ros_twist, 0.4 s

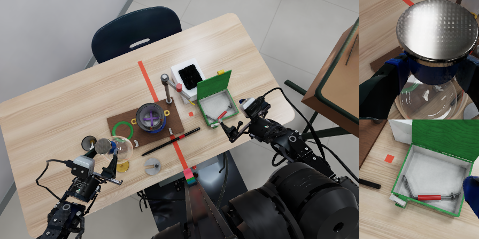R 206 -216 190, 75 24 -62, 31 -95 0, 92. L 252 190 216, 66 -63 -41, -69 -73 1, 41. Camera 144 1 770, 18 -8 -98, -41 -91 0

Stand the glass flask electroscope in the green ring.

right_twist: {linear: {x: 0.000, y: 0.000, z: 0.000}, angular: {x: 0.00, y: 0.00, z: 0.00}}
right_gripper: {position: 0.093}
left_twist: {linear: {x: 0.128, y: 0.023, z: -0.063}, angular: {x: 0.00, y: 0.03, z: -0.03}}
left_gripper: {position: 0.019}
